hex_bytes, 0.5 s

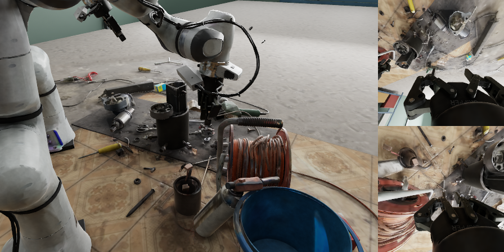R 56 445 755, -11 99 -3, -36 -1 93, 34. L -287 250 1101, 42 89 18, -43 3 90, 88. Camera 639, 0 53 85, 100 0 0

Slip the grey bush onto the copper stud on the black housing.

562BE1B99825A90812A67800800800800800800000
